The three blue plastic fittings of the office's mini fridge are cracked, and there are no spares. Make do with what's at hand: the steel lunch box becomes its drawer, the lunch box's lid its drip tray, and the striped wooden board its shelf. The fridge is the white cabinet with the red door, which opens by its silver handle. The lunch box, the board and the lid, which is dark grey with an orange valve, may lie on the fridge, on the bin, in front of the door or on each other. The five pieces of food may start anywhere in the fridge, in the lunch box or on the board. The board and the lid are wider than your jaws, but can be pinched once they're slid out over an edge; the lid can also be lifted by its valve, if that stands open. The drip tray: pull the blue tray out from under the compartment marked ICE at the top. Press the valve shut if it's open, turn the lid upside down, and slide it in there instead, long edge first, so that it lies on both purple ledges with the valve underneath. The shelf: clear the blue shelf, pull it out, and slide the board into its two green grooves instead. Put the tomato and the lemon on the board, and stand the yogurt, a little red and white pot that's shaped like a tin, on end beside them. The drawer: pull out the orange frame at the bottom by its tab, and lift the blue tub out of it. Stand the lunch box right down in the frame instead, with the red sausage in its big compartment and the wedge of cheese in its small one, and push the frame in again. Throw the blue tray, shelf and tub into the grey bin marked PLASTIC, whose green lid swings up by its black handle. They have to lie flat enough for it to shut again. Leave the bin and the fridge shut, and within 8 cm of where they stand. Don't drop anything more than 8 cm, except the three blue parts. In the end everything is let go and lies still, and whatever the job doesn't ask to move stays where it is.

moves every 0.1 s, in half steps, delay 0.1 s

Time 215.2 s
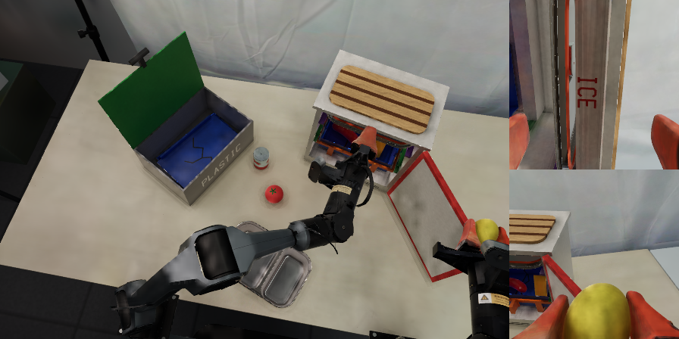C565 R602652300532530590594497467042 L565678360542501591499400502092

hold
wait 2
L511500529500504500500
L524502557500508500500
L535502577500512500500
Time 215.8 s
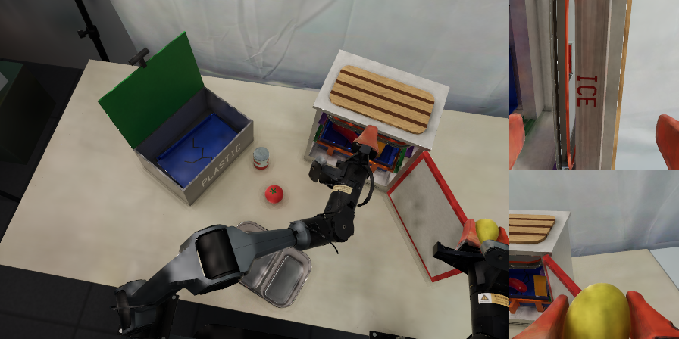C565 R602652300532530590594497467042 L567678362544501590498400502093

L525504563500508502500
L526508561501508504500
L531512564503508504500
L534514561502508502500
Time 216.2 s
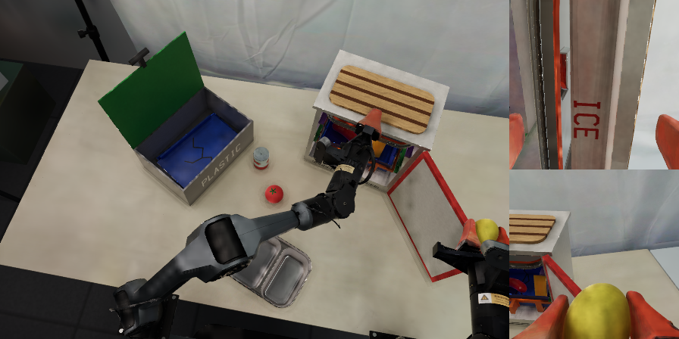C565 R602652300532530590594497467042 L571679373547501588498400502093

L520528545
L508538525
L504528510
L503514504
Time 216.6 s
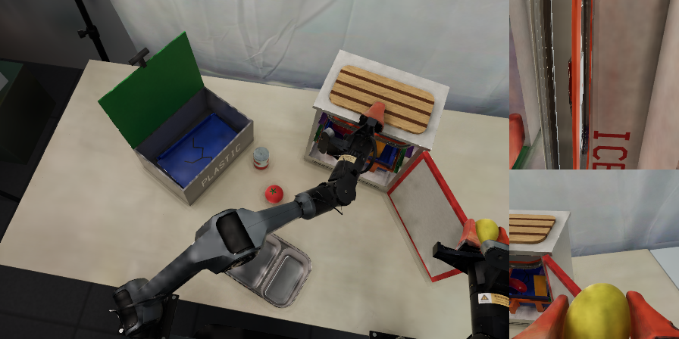C565 R602652300532530590594497467042 L574683379549500587498400501093

L496516487
L487518468
L478518455
L477518447
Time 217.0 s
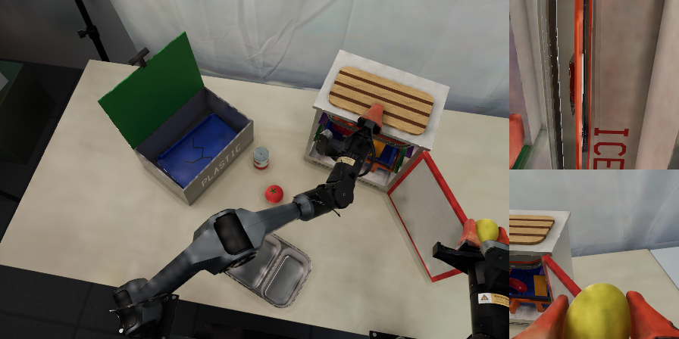C565 R602652300532530590594497467042 L571683376548499587498400500094

L481518444
L480518442
L481510444
L481504446494502503500
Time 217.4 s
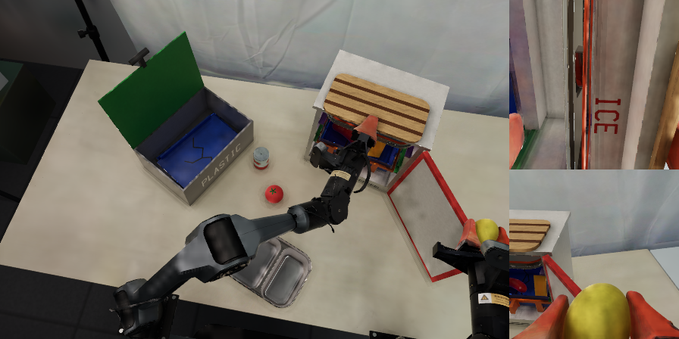C565 R602652300532530590594497467042 L567683367548499588498400500094

L478480455494510503500
L476456463494516503500
L470440468492528503500
L467432471495536505500
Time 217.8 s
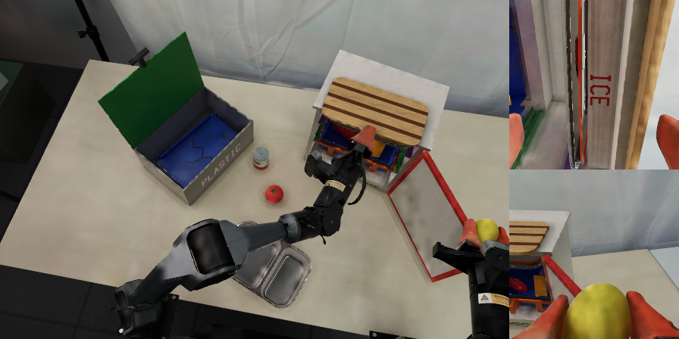C565 R602652300532530590594497467042 L564678360556503583501400504095

L475454484497528505500
L487478492498514502500
L495498497
L498504498
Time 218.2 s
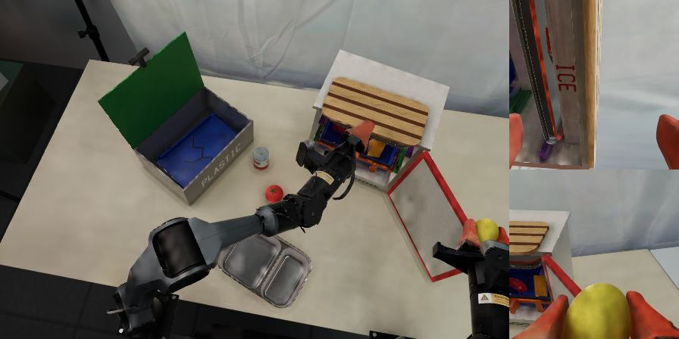C565 R602652300532530590594497467042 L561672358564505576502400504095

hold
hold
hold
hold
